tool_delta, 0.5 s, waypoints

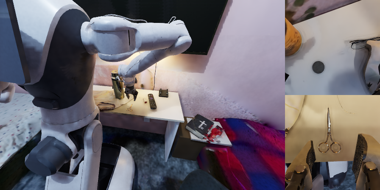R -83 466 621, 4 98 17, 98 0 -21, 50. L -736 314 844, 41 59 69, 86 -1 -51, 121. Camera 545, 0 57 82, 100 0 0

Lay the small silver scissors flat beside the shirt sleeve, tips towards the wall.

done
